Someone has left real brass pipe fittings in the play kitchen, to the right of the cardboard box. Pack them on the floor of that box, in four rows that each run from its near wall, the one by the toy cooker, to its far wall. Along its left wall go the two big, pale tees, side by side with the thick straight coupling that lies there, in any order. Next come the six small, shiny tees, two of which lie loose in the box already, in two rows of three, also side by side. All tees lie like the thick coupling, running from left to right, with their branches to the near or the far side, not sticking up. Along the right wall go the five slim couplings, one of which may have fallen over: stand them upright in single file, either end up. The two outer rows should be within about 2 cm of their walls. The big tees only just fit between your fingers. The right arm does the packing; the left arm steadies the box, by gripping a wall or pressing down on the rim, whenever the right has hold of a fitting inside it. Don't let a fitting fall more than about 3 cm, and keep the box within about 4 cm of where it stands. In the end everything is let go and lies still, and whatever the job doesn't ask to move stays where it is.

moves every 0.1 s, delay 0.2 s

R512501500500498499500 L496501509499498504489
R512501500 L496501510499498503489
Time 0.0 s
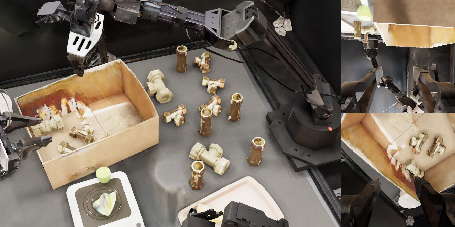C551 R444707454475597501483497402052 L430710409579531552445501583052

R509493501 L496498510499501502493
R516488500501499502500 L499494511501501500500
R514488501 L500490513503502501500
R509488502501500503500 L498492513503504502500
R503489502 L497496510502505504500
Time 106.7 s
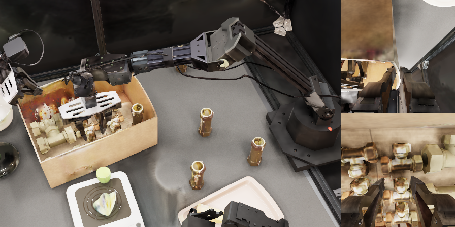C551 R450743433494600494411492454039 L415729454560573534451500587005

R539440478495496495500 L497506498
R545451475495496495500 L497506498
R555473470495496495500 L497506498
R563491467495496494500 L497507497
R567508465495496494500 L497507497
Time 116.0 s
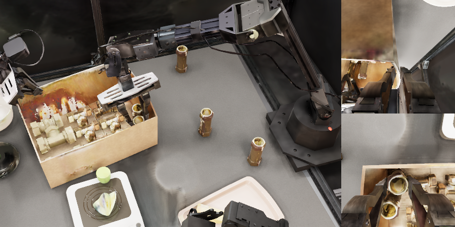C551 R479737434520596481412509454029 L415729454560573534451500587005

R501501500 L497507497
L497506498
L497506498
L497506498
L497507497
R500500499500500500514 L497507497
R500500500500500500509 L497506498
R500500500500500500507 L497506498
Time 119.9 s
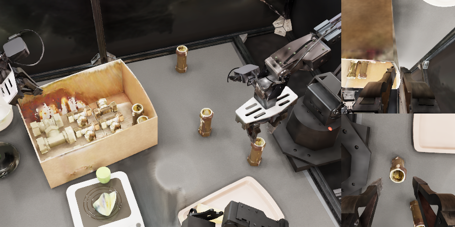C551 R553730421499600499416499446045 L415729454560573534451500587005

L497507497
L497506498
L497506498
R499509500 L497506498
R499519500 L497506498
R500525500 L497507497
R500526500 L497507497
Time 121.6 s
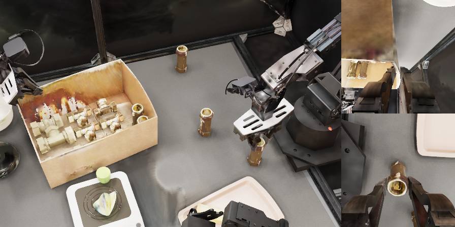C551 R553740420500600499416499445030 L415729454560573534451500587005

L497506498
R500499500 L497506498
R500491500 L497506498
R500484500 L497507497
R498475499 L497507497
R496468498 L497506498
R496471497 L497506498
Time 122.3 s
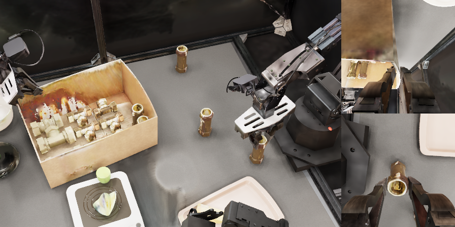C551 R554735421501600500416501446030 L415729454560573534451500587005

R496476497 L497506498
R496485497 L497507497
R496490497 L497507497
R497494496 L497506498
R496494496 L497506498
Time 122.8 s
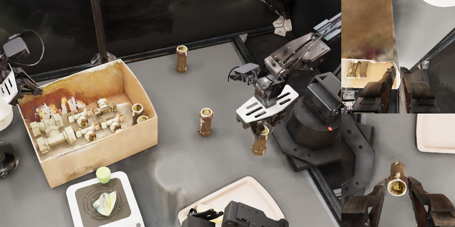C551 R554729421501600500416501446030 L415729454560573534451500587005

R496495497 L497506498
R496495497 L497506498
R498496497 L497506498
R499497498 L497507497
R499499498 L497507497
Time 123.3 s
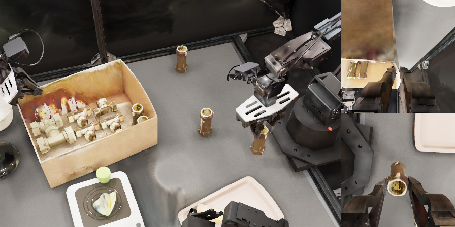C551 R553728421500600500416500446030 L415729454560573534451500587005

L497506498
L497506498
L497506498
L497507497
R490494504500500501490 L497507497
R481488508500500503490 L497506498
R463478517501501506490 L497506498
R449472523501501508490 L497506498
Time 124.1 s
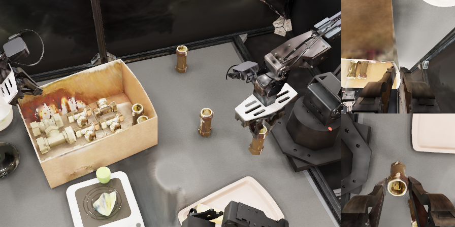C551 R550726421498600499417498444030 L415729454560573534451500587005

R439469528501502508490 L497507497
R435469530501502508490 L497507497
R433471531502502507490 L497506498
R432472531501502506490 L497506498
R432473531501503504490 L497506498
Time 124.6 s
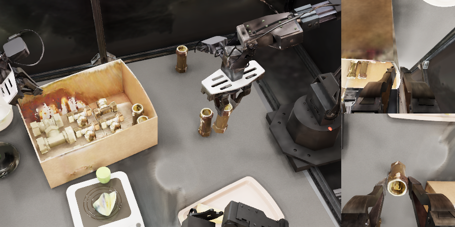C551 R522713432487599500417489445030 L415729454560573534451500587005

R432473531501504502490 L497507497
R433472531501504499490 L497507497
R434472532501503497490 L497506498
R435474531501503496490 L497506498
R437477531501504495490 L497506498
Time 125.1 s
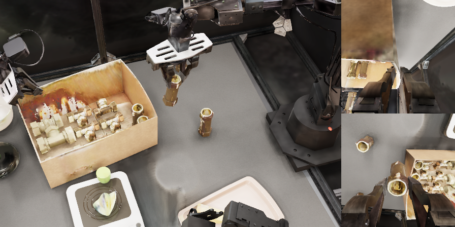C551 R494704442488599502415491448030 L415729454560573534451500587005

R447491526501503495490 L497507497
R457504524501503495490 L497507497
R471525517501503494490 L497506498
R482540513501503493490 L497506498
R492553508500503492490 L497506498
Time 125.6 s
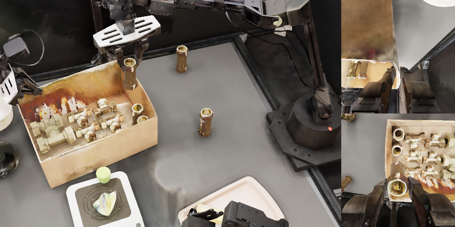C551 R471709451501600504413502451030 L415729454560573534451500587005

R497557506500503493490 L497507497
R502552503500502496490 L497507497
R505546501 L497506498
R505530500 L497506498
R504519501 L497506498
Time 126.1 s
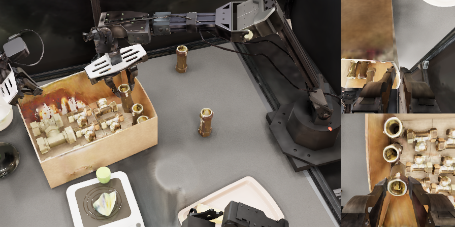C551 R469734452510599503413510452030 L415729454560573534451500587005

R503509501 L497507497
R503505501 L497507497
R502499502 L497506498
R502498502 L497506498
R502498502 L497506498
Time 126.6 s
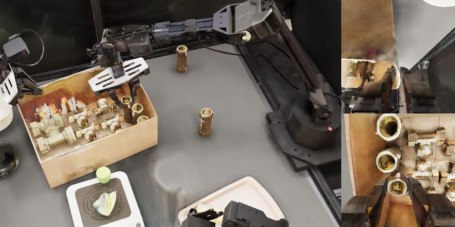C551 R470739451510599503413510452030 L415729454560573534451500587005

R502498502 L497507497
R502498502 L497507497
R502498501 L497506498
R502498501 L497506498
R502498501 L497506498
R502498502 L497507497
R502498502 L497507497
R502498501 L497506498
R502498501 L497506498
R502498501 L497506498
R502498501 L497507497
R502498501501502501514 L497507497
R502498501501502501508 L497506498
R501497501501501501506 L497506498
R502495501 L497506498
R501494501 L497507497
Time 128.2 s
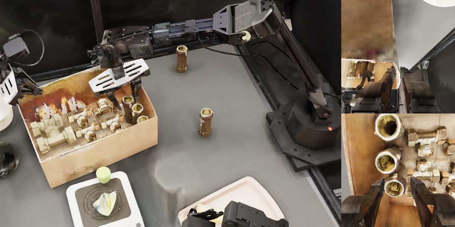C551 R470740452510599504412510453037 L415729454560573534451500587005

R501494500 L497507497
R498482499 L497506498
R495472498 L497506498
R495456498 L497506498
R497443497 L497507497
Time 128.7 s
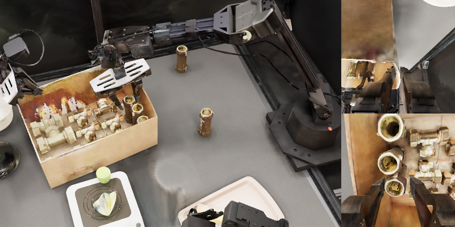C551 R470736452511599504412511454037 L415729454560573534451500587005

R508446496 L497507497
R518455495 L497506498
R533474493499498503509 L497506498
R547491491498497503509 L497506498
R557507489497496504506 L497506498
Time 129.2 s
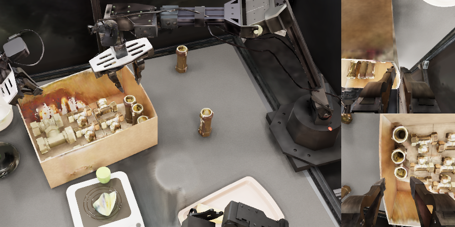C551 R478719450509600504412509453042 L415729454560573534451500587005

R563518488497495504500 L497507497
R565524488497494504500 L497507497
R565527487497495504500 L497506498
R559525488498495503500 L497506498
R554522489498496502500 L497506498
